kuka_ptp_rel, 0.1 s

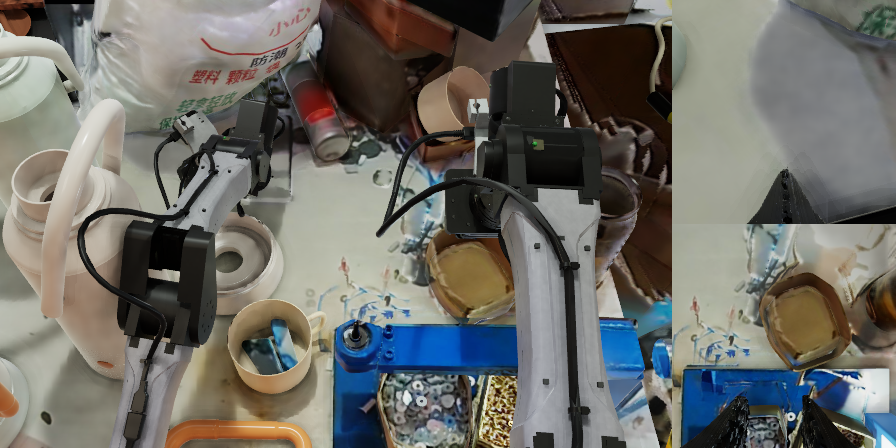R joints -4 89 100 -75 -1 -3, 351 -205 264, 44 0 -90, 0 -100 0, 29. L joints -11 157 136 -42 -50 -44, 610 204 18, 43 70 -57, 76 -62 -19, 0. Camera -95 -45 886, 57 0 -82, 0 -100 0

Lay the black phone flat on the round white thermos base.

R: GRIP(27.9)
L: PTP_REL {A1 -0.01, A2 -0.37, A3 -0.86, A4 0.65, A5 -0.13, A6 0.23}
L: GRIP(0.2)
